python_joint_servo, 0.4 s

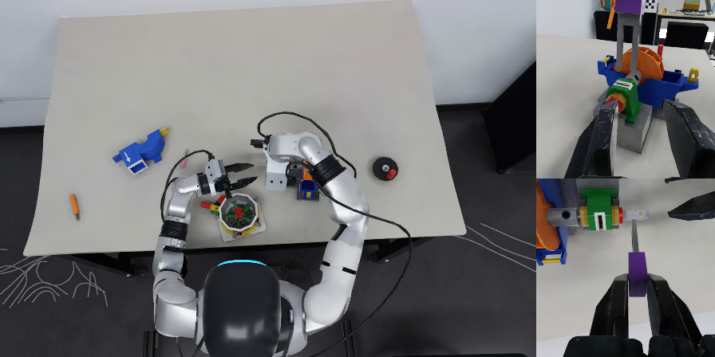R joints -95 -37 66 36 -14 -53 76, 367 -45 192, 35 12 -93, 1 99 13, 12. L joints -31 22 -11 21 -22 8 -63, 342 7 117, 28 -96 -8, -96 -28 3, 31. Camera -10 -36 1051, 34 0 -94, -1 -100 -1
right.servo_j([-1.660, -0.640, 1.155, 0.635, -0.251, -0.927, 1.332])
right.gripper.move(0.012)
left.servo_j([-0.543, 0.385, -0.197, 0.371, -0.380, 0.140, -1.103])
left.gripper.move(0.031)

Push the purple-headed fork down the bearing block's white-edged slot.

right.servo_j([-1.677, -0.594, 1.236, 0.749, -0.304, -0.962, 1.319])
right.gripper.move(0.000)
left.servo_j([-0.547, 0.391, -0.197, 0.388, -0.376, 0.127, -1.107])
left.gripper.move(0.032)
